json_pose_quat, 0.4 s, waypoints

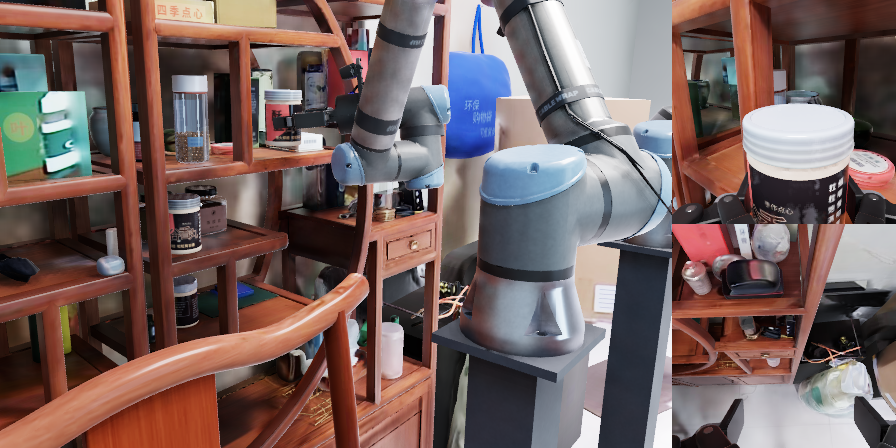R 374 -375 415, 49 -2 -87, -3 -100 1, 88. L 563 190 236, 80 59 -11, 59 -80 0, 70. Camera -292 985 311, 65 -73 -23, -75 -67 0
{"right": {"position": [0.374, -0.375, 0.415], "rotation": [0.010, 0.967, -0.011, 0.254], "gripper": 0.088}, "left": {"position": [0.563, 0.190, 0.236], "rotation": [0.209, -0.708, -0.232, -0.633], "gripper": 0.070}}

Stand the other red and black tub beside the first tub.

{"left": {"position": [0.516, 0.235, 0.095], "rotation": [0.118, -0.733, -0.129, -0.658], "gripper": 0.030}}
